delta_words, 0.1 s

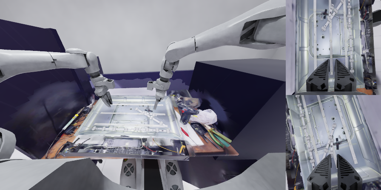R 80 404 504, -17 98 13, 32 -7 94, 24. L -277 368 512, 9 99 9, -9 10 -99, 24. Base. Camera 565, -2 50 87, 100 5 0

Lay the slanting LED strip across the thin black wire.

R left 19 down 12 near 11 tipaway 1 cw 2 tipleft 1 close 1 L close 1 B500500500
